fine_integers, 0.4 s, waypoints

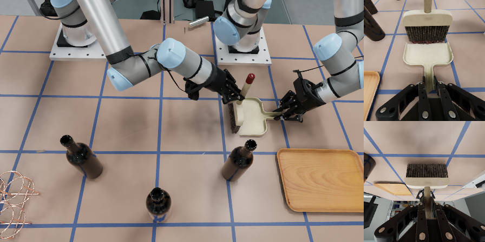R 397 279 146, 1 79 -62, -100 1 -1, 20. L 397 458 20, 0 -55 -83, -100 1 0, 27. Camera 872 47 801, -49 4 -87, 1 100 4
39685,27909,14623,-16710,16824,8052,2035,39728,45825,1999,18764,-19005,5713,2658

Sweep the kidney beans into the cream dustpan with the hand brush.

39677,28415,14637,-16708,16830,8062,5,39729,45827,1987,18760,-19005,5710,1
